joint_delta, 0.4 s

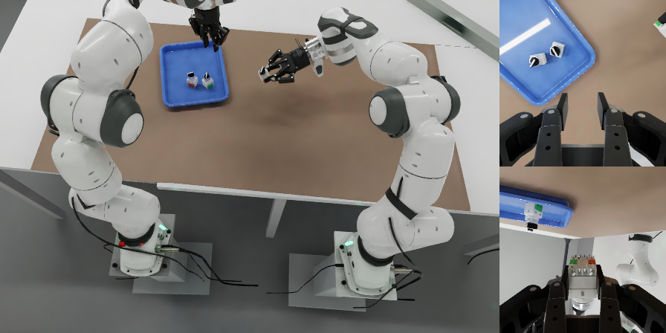R joints 6 33 12 -93 65 100 48, 550 7 148, -37 86 -35, -89 -44 -13, 32. L joints -14 4 -11 -92 0 95 4, 541 196 284, -3 -1 -100, -44 -90 2, 36. Camera -283 16 1114, 43 2 -90, 8 -100 2

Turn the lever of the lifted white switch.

R484560537523626498509468 L475550483547524512490501
